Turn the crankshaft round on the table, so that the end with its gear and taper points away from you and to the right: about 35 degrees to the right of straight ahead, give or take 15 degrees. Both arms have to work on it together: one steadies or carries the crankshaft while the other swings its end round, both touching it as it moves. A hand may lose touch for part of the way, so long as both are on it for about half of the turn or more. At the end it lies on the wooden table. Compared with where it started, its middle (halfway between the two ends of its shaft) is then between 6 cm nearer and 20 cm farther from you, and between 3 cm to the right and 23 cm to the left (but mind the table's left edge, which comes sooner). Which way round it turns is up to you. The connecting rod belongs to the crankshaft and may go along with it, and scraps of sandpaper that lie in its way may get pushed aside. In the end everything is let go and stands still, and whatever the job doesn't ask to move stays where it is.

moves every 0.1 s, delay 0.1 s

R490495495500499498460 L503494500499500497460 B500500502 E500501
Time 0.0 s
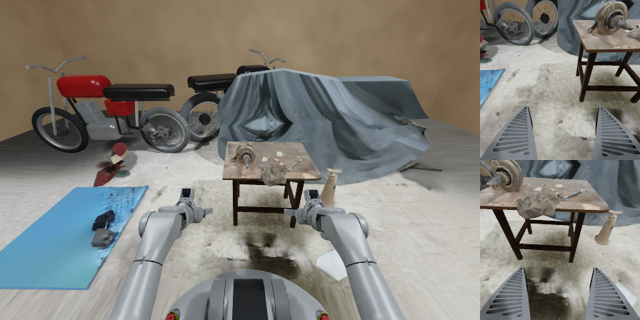C530 R569661410503564577600497499119e555604263 L455660411501563577600501498119e441604264 E500530

R479490490501498497460 L505488500497499494460
R464485481502497494463 L510477500495499490463
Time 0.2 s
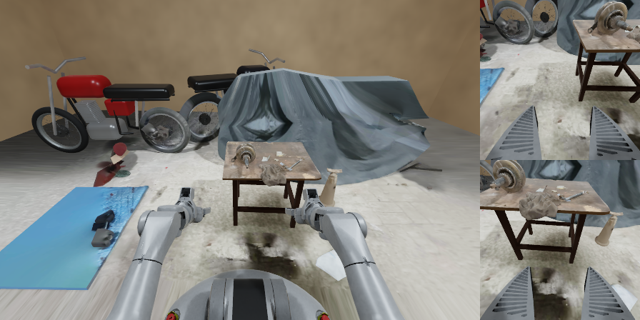C530 R567659410503563578600495500087e555604262 L455659411502564577600498498087e441604265 E500530

R456482475502496492487 L514469501494499487487
R451481472501495492494 L515465502493498485494
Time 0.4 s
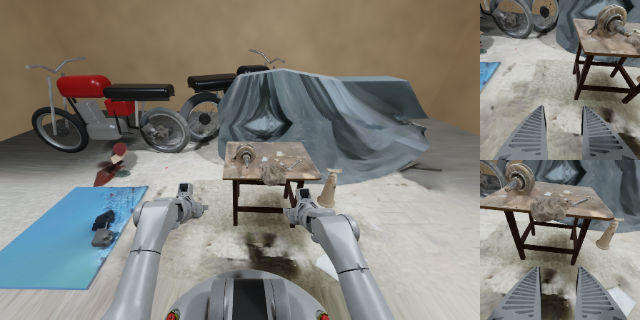C530 R558655406504561579599490503065e552605257 L457655410507567574600491500065e442603268 E500530

R453480473501496491500 L516464502493498485500
R453479473502496491500 L516463500494499485500
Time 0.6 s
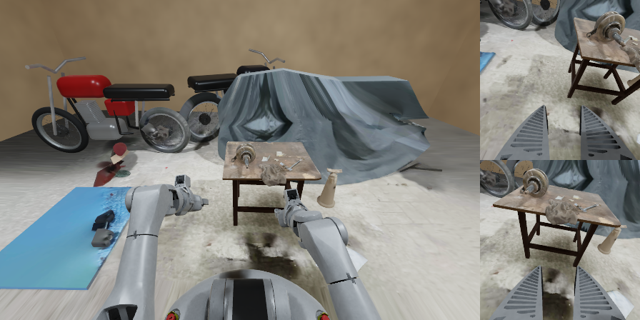C530 R548651401505560580598484506061e549605252 L459649410512570570598480502061e444601273 E500530

R473488484501498496500 L511477503497500492500
R475489484501498496500 L502478499494499491500e452482516
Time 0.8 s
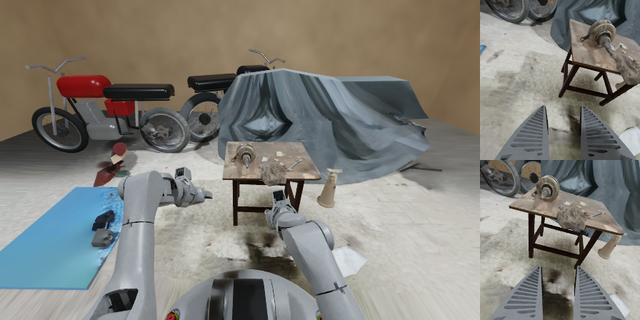C530 R538647397505559581597479509061e546604248 L464643411519570569596472503061e442600277 E500530

R462481479502496492500 L503471497492498488500e455477521
R451478474502495492500 L505462498490497485500e461474525
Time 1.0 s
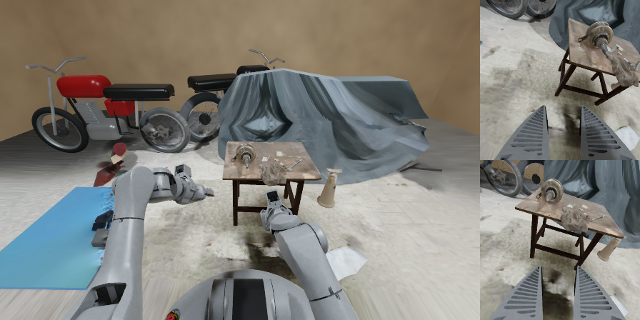C530 R532644394506557582596475511061e545604246 L466641411522571567594467503061e436598279 E500530

R454478474502496492500 L507456498489497482500e470474529
R454478475502496492500 L507452499489497481500e451463525
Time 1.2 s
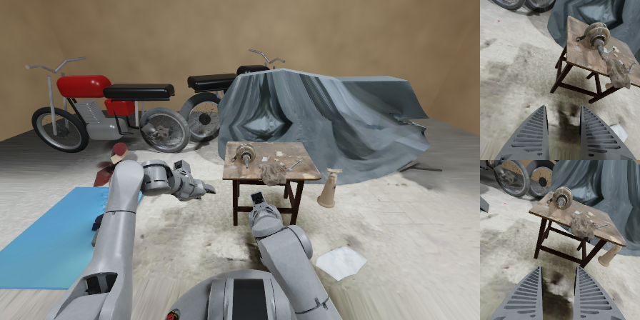C530 R521639388506556583594469514061e542603243 L468636410527572564592461506061e431595282 E500530

R454478476502496491500 L508450500489497480500e428446520
R454477476502496491500 L504453499488496480500e425437517
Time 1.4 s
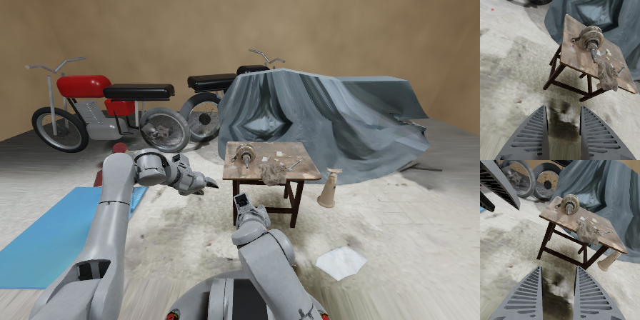C530 R511635383506554584591463517061e539602240 L472629411535571561587452507061e425590286 E500530

R463481482502497493500 L494464498488494484500e438443512
R473485487502498495500 L486473499489494488500e456454508
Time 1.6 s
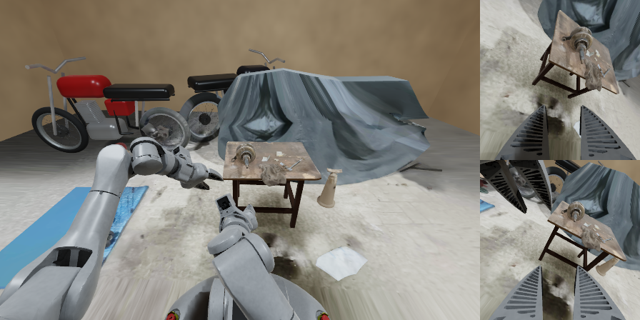C530 R502630378506552585588458519061e535601239 L477621410544570556581442509061e414581288 E500530

R488492494501499497500 L481486504495495496500e479476504
R497498499 L489495504
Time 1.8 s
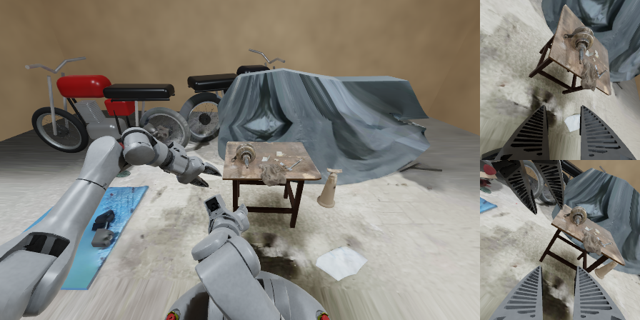C530 R497628376507551586587455520061e533600239 L475617409546571553576437516061e407574290 E500530

R502499501 L498499501
R502499501
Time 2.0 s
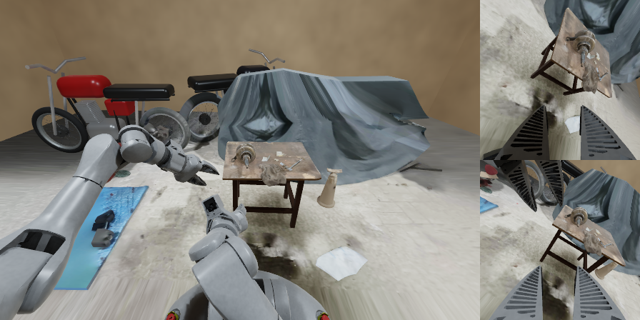C530 R496628376506551586587455521061e533599239 L473616410546571554576438518061e406573290 E500530

R502499501
R502499500
hold
B505501499
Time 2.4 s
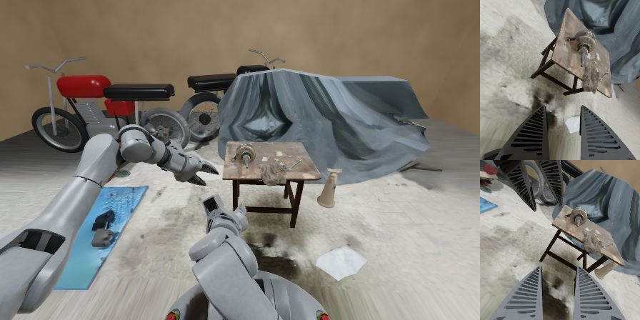C530 R497628376507551586587454520061e533599239 L473616410546571554576438518061e406572290 E500530

B510502497
B515502496
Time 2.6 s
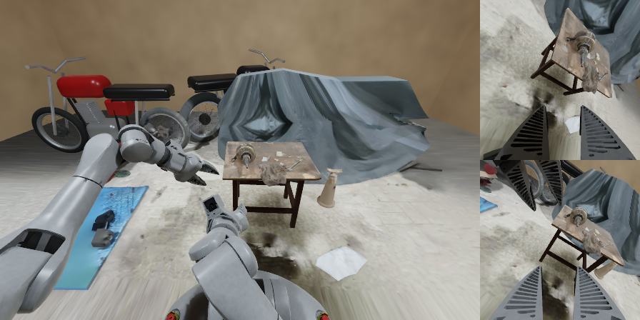C530 R497628376507551586587454520061e533599239 L473616410546571554576438518061e406572290 E500530

B518503496
B520504496
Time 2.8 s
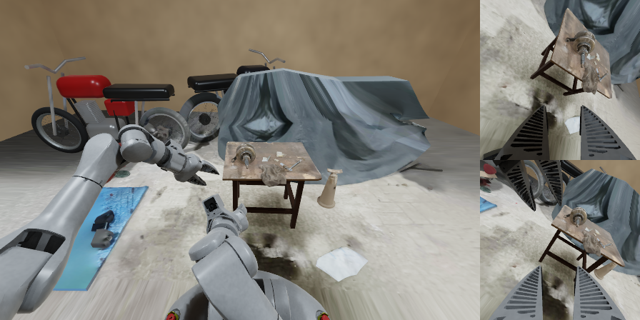C530 R497627376507551586587454520061e533599239 L473616410546571554576438518061e406572290 E500530

B521504495
B521505495
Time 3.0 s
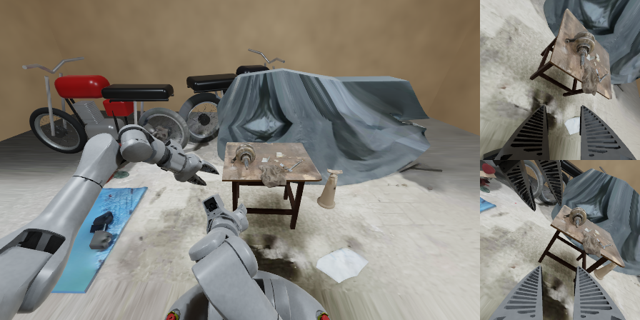C530 R497627376507551586587454520061e533599239 L473616410546571554576438518061e406572290 E500530

B521505495
B521505495
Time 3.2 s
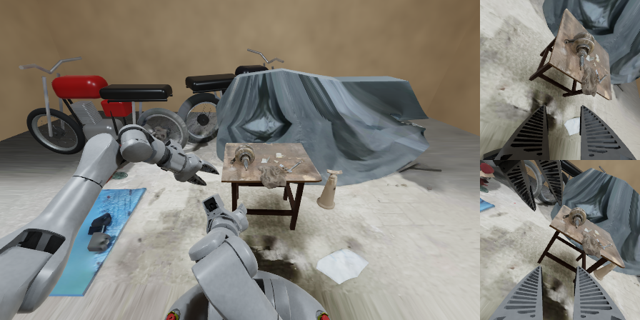C530 R497627376507551586587454520061e533599239 L473616410546571554576438518061e406572290 E500530

B521505495
B521504496
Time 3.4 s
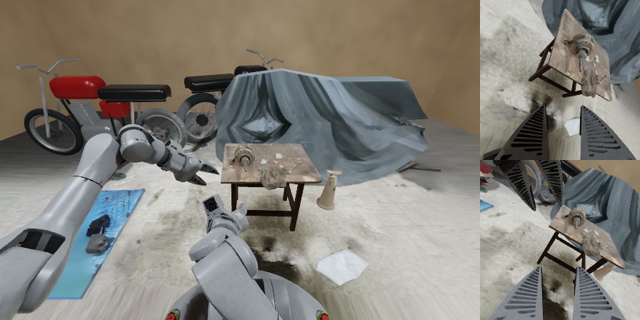C530 R497627376507551586587454520061e533599239 L473616410546571554576438518061e406572290 E500530

B521504496
B521504495
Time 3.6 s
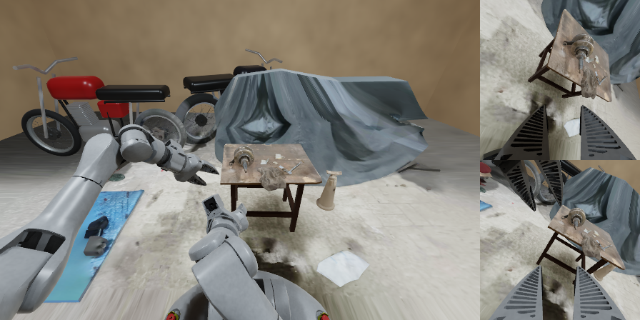C530 R497627376507551586587454520061e533599239 L473616410546571554576438518061e406572290 E500530

B521505495
B522505495
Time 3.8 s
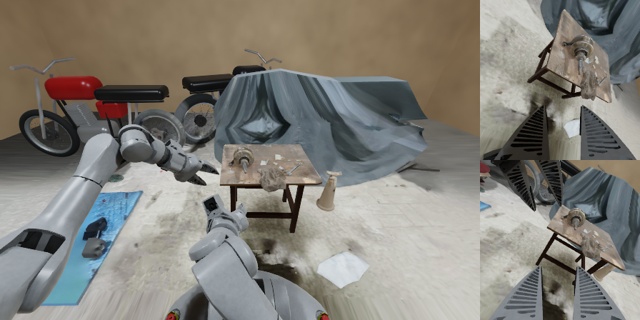C530 R497627376507551586587454520061e533599239 L473616410546571554576438518061e406572290 E500530

B522505495
B522505495
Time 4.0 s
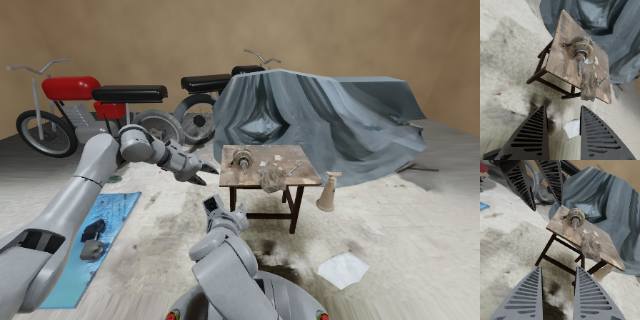C530 R497627376507551586587454520061e533599239 L473616410546571554576438518061e406572290 E500530

B522505495
B521504496
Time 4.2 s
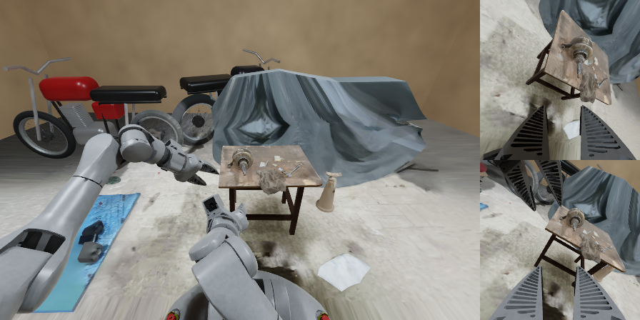C530 R497627376507551586587454520061e533599239 L473616410546571554576438518061e406572290 E500530

B521504496
B521504496
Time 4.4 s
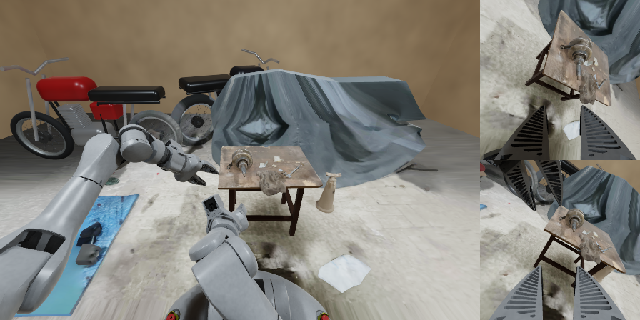C530 R497627376507551586587454520061e533599239 L473616410546571554576438518061e406572290 E500530

B521505495
B521505495
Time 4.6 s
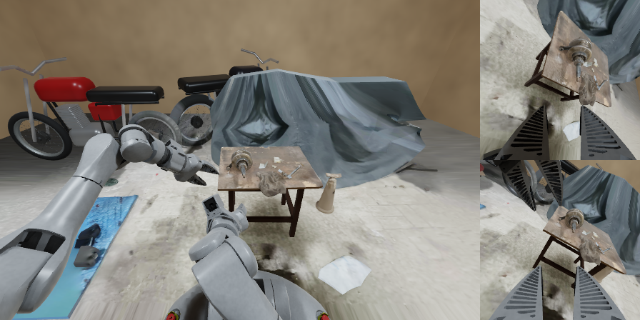C530 R497627376507551586587454520061e533599239 L473616410546571554576438518061e406572290 E500530

B521505495
B521505495
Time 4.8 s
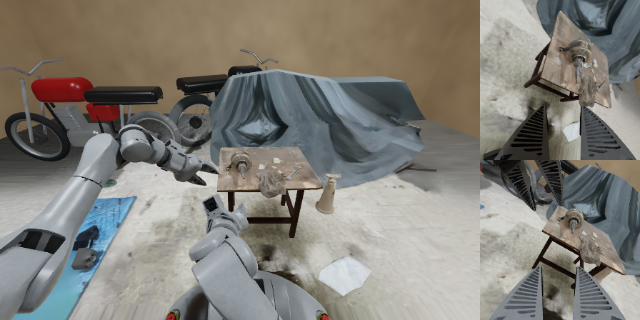C530 R497627376507551586587454520061e533599239 L473616410546571554576438518061e406572290 E500530

B521505495
B521505495
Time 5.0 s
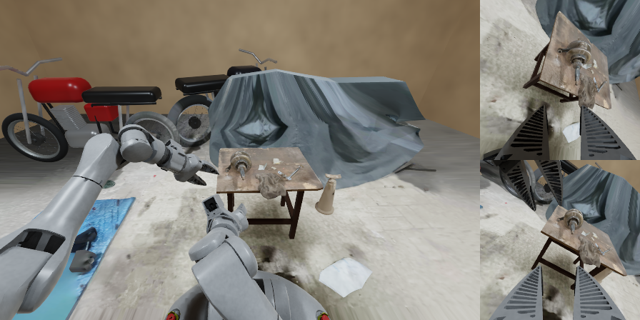C530 R497627376507551586587454520061e533599239 L473616410546571554576438518061e406572290 E500530

B521505495
B521504495
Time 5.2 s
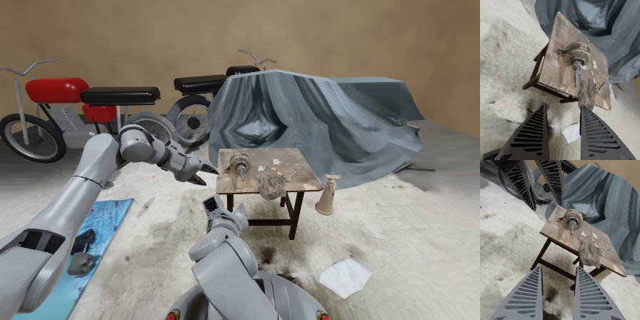C530 R497627376507551586587454520061e533599239 L473616410546571554576438518061e406572290 E500530

B521504495
B521504495
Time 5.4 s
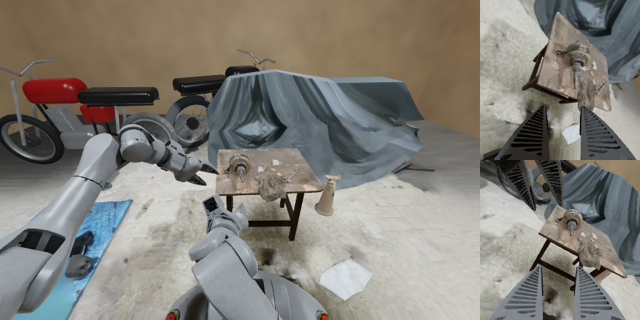C530 R497627376507551586587454520061e533599239 L473616410546571554576438518061e406572290 E500530

B521505496
B522505496
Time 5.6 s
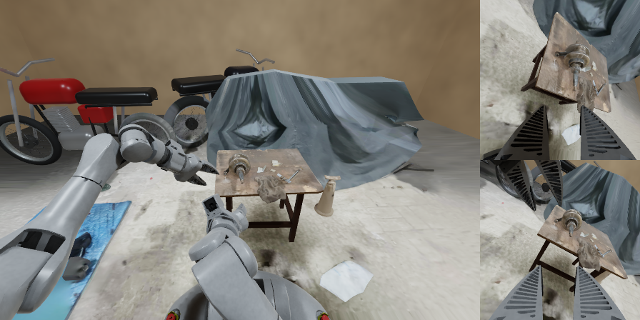C530 R497627376507551586587454520061e533599239 L473616410546571554576438518061e406572290 E500530

B522505495
B522505495
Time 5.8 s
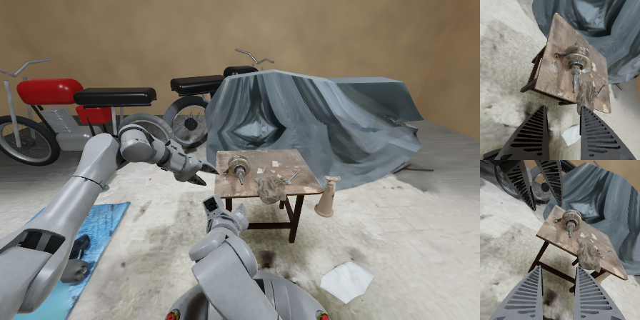C530 R497627376507551586587454520061e533599239 L473616410546571554576438518061e406572290 E500530

B521505495
B521505495
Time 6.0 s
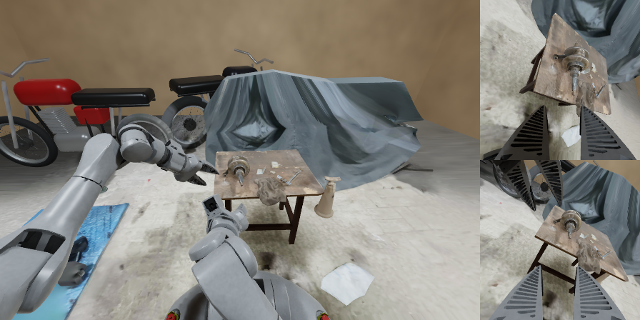C530 R497627376507551586587454520061e533599239 L473616410546571554576438518061e406572290 E500530

B521505495
B521504495
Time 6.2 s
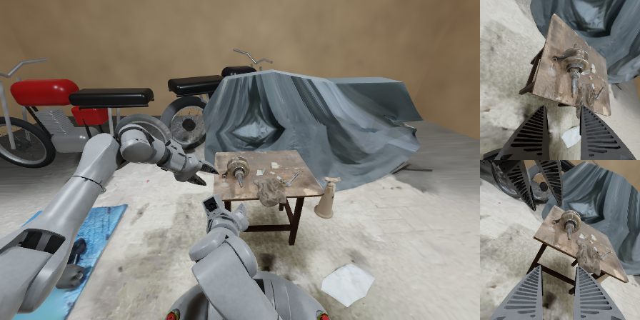C530 R497627376507551586587454520061e533599239 L473616410546571554576438518061e406572290 E500530

B521504495
B521504496
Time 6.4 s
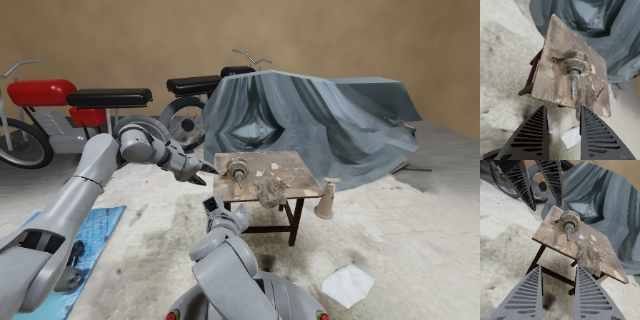C530 R497627376507551586587454520061e533599239 L473616410546571554576438518061e406572290 E500530

B521505495
B521505495
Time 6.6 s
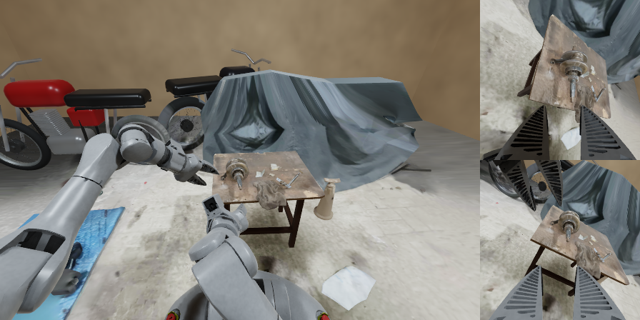C530 R497627376507551586587454520061e533599239 L473616410546571554576438518061e406572290 E500530

B521505495
B521505495
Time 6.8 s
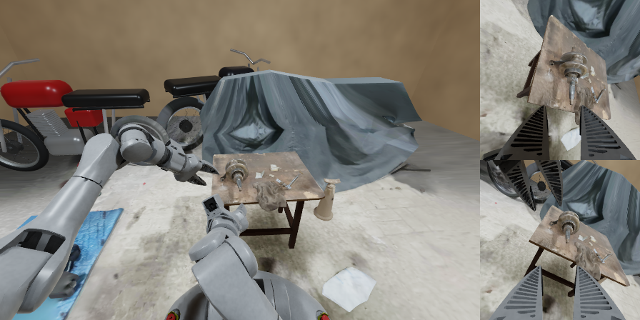C530 R497627376507551586587454520061e533599239 L473616410546571554576438518061e406572290 E500530

B521505496
B521505496
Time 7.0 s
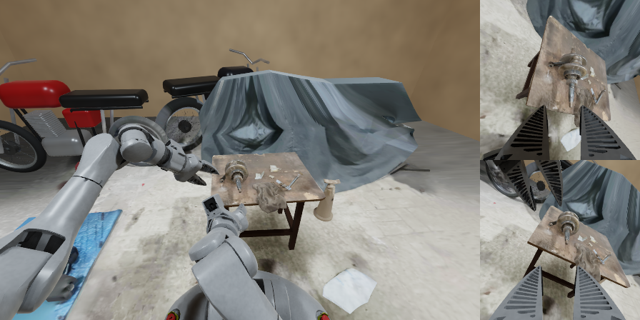C530 R497627376507551586587454520061e533599239 L473616410546571554576438518061e406572290 E500530

B521505495
B521505495
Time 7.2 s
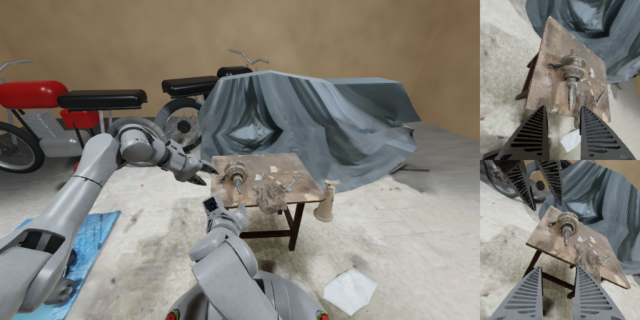C530 R497627376507551586587454520061e533599239 L473616410546571554576438518061e406572290 E500530

B521504495
B521504495
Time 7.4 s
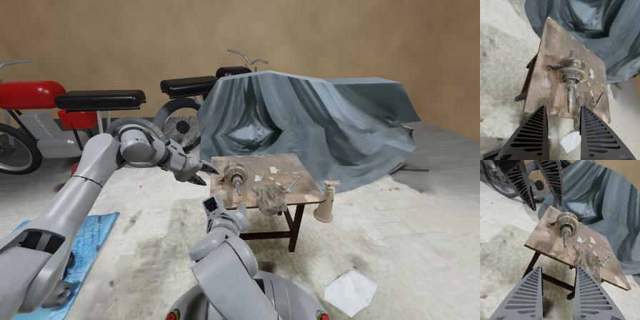C530 R497627376507551586587454520061e533599239 L473616410546571554576438518061e406572290 E500530

B521504495
B521505495
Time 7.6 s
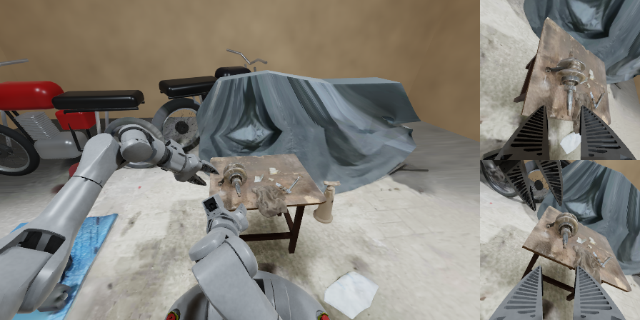C530 R497627376507551586587454520061e533599239 L473616410546571554576438518061e406572290 E500530

B521505495
B521505495
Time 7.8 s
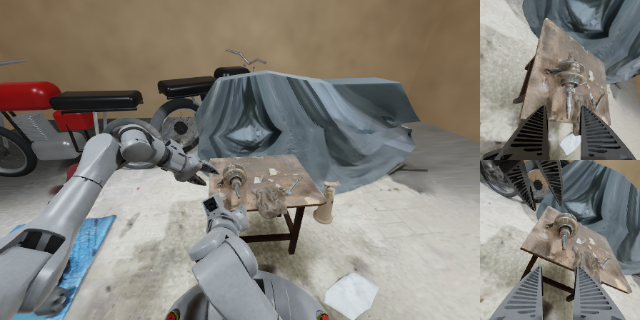C530 R497627376507551586587454520061e533599239 L473616410546571554576438518061e406572290 E500530

B521505496
B521505496
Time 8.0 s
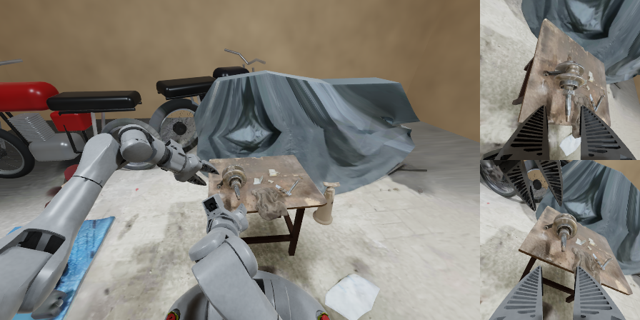C530 R497627376507551586587454520061e533599239 L473616410546571554576438518061e406572290 E500530

B521505496
B521505495
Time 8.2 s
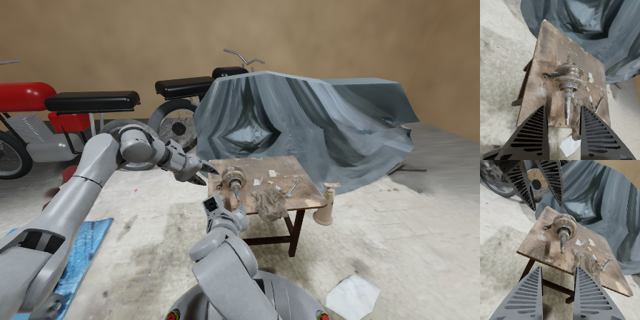C530 R497627376507551586587454520061e533599239 L473616410546571554576438518061e406572290 E500530

B521505495
B521504495
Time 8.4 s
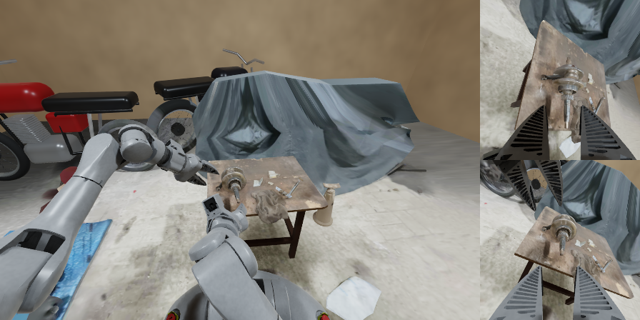C530 R497627376507551586587454520061e533599239 L473616410546571554576438518061e406572290 E500530

B521504495
B521504495
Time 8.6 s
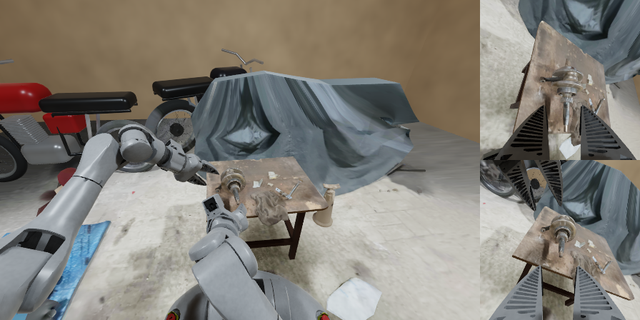C530 R497627376507551586587454520061e533599239 L473616410546571554576438518061e406572290 E500530

B521505495
B522505495
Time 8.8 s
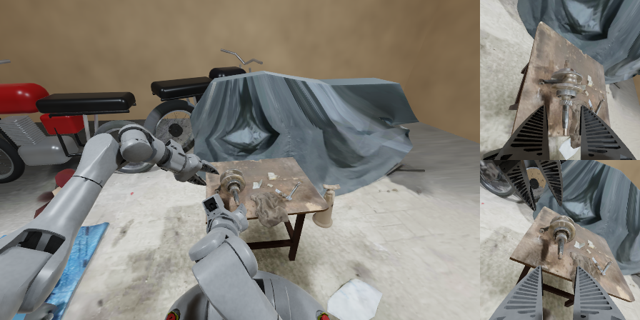C530 R497627376507551586587454520061e533599239 L473616410546571554576438518061e406572290 E500530

B522505495
B522505495
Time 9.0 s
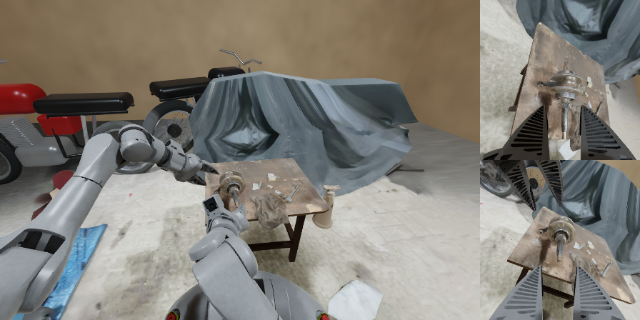C530 R497627376507551586587454520061e533599239 L473616410546571554576438518061e406572290 E500530

B521504495
B521504496
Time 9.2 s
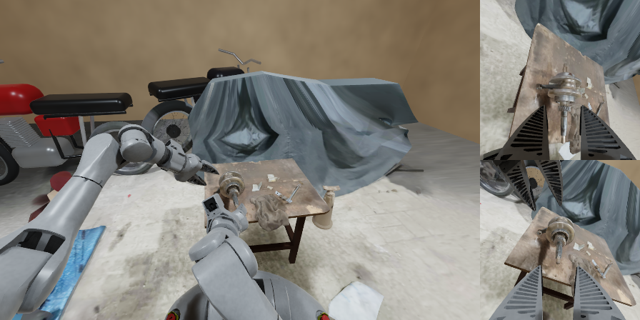C530 R497627376507551586587454520061e533599239 L473616410546571554576438518061e406572290 E500530

B521504496
B521504495
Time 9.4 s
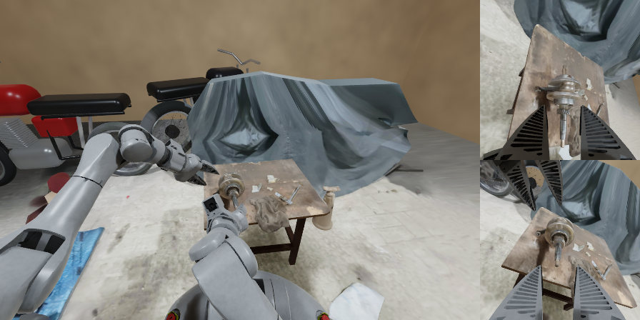C530 R497627376507551586587454520061e533599239 L473616410546571554576438518061e406572290 E500530

B521504495
B521504495
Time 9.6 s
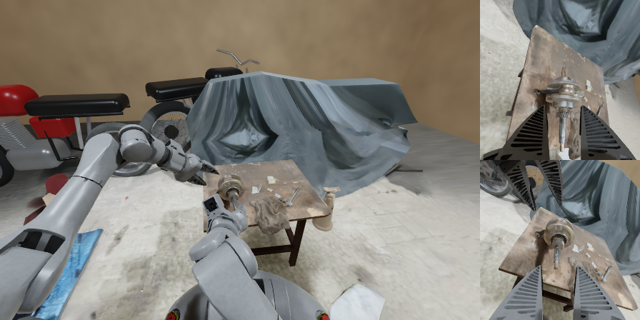C530 R497627376507551586587454520061e533599239 L473616410546571554576438518061e406572290 E500530

B521504495
B521504495
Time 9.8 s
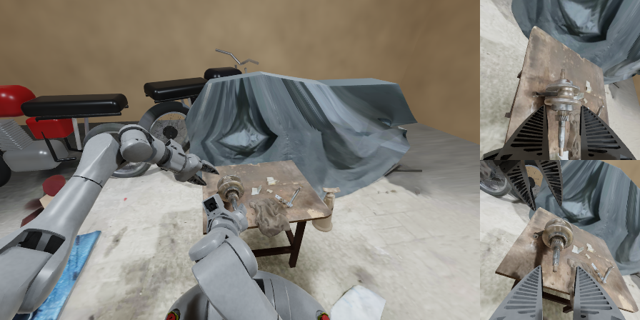C530 R497627376507551586587454520061e533599239 L473616410546571554576438518061e406572290 E500530

B521504495
B521504496
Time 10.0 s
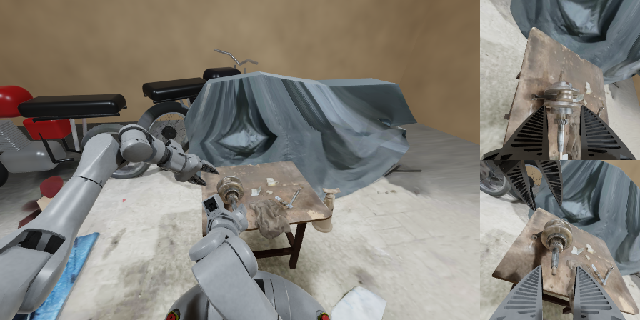C530 R497627376507551586587454520061e533599239 L473616410546571554576438518061e406572290 E500530

B521504496
B521504495
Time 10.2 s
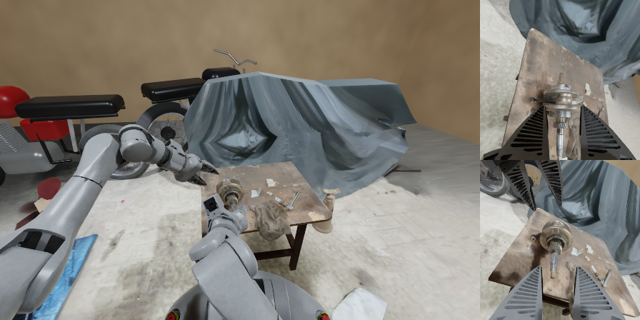C530 R497627376507551586587454520061e533599239 L473616410546571554576438518061e406572290 E500530

B521504495
B521503495
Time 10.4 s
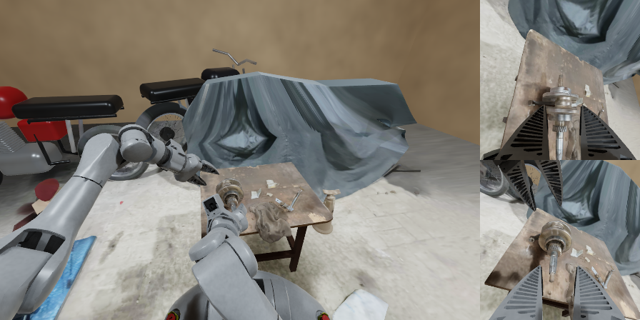C530 R497627376507551586587454520061e533599239 L473616410546571554576438518061e406572290 E500530

B521503495
B521503495
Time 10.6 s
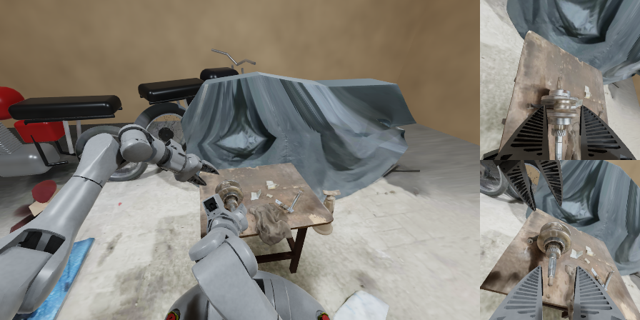C530 R497627376507551586587454520061e533599239 L473616410546571554576438518061e406572290 E500530

B522503495
B522503496
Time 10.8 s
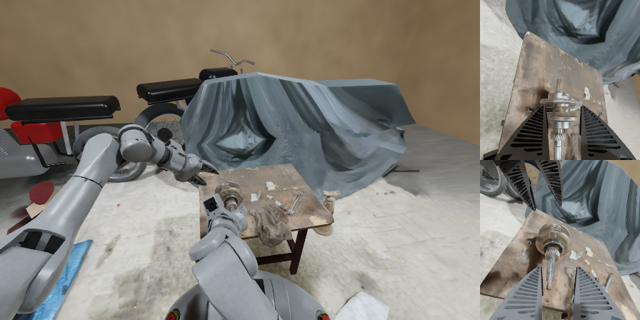C530 R497627376507551586587454520061e533599239 L473616410546571554576438518061e406572290 E500530

B522503495
B522502495
